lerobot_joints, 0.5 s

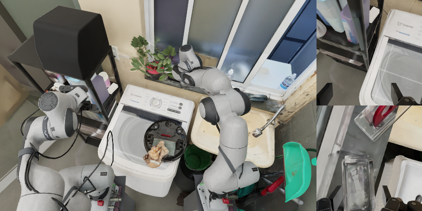R joints 11 35 1 -86 -16 123 112, 717 -241 372, 9 -21 -97, -99 3 -10, 63. L joints 4 -63 6 -161 3 126 7, 350 389 593, 47 1 -88, 0 -100 -1, 88. Camera -171 9 1438, 53 -1 -85, -1 -100 1
{"right_j1.pos": 10.6, "right_j2.pos": 34.9, "right_j3.pos": 0.6, "right_j4.pos": -86.4, "right_j5.pos": -16.2, "right_j6.pos": 123.2, "right_j7.pos": 111.7, "right_grip.pos": 71, "left_j1.pos": 4.2, "left_j2.pos": -63.2, "left_j3.pos": 6.1, "left_j4.pos": -161.3, "left_j5.pos": 2.5, "left_j6.pos": 126.0, "left_j7.pos": 6.7, "left_grip.pos": 100}

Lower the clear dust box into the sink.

{"right_j1.pos": 11.2, "right_j2.pos": 38.0, "right_j3.pos": 0.6, "right_j4.pos": -83.8, "right_j5.pos": -16.7, "right_j6.pos": 124.5, "right_j7.pos": 111.1, "right_grip.pos": 82, "left_j1.pos": 4.2, "left_j2.pos": -63.2, "left_j3.pos": 6.1, "left_j4.pos": -161.3, "left_j5.pos": 2.5, "left_j6.pos": 126.0, "left_j7.pos": 6.7, "left_grip.pos": 100}
